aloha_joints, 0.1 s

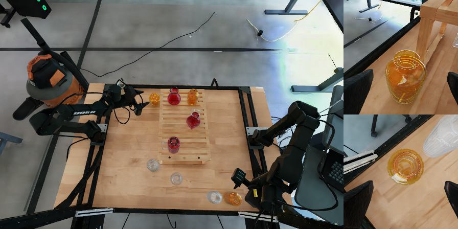R joints 62 80 65 -52 4 10, -277 -293 158, -32 26 -91, 63 77 0, 79. L joints 48 69 18 28 16 6, 215 191 128, 45 -81 -38, -87 -49 1, 79. Camera -255 21 927, 42 1 -91, 2 -100 0
[0.835, 1.210, 0.317, 0.481, 0.274, 0.109, 0.99, 1.079, 1.394, 1.136, -0.907, 0.071, 0.176, 0.99]

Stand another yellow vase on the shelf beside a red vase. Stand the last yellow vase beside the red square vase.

[0.830, 1.270, 0.330, 0.529, 0.269, 0.108, 0.80, 1.077, 1.415, 1.115, -0.866, 0.069, 0.173, 1.00]
